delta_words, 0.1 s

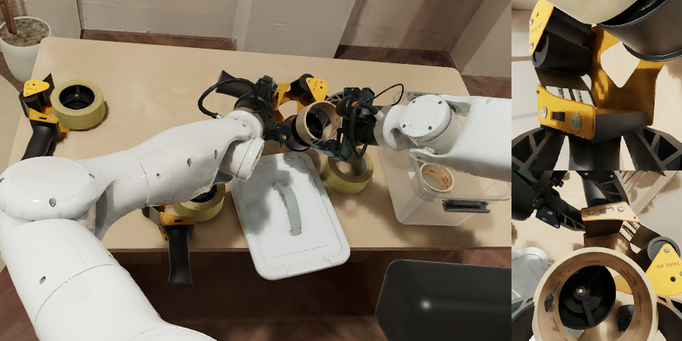R 247 670 610, -52 66 55, 34 -43 84, 84. L 136 683 680, 31 37 88, -18 93 -32, 45. Camera 853, 14 81 57, 99 -17 0

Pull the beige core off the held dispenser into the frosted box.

R right 6 up 9 near 6 tipaway 0 close 41 L right 0 tipaway 0 close 45
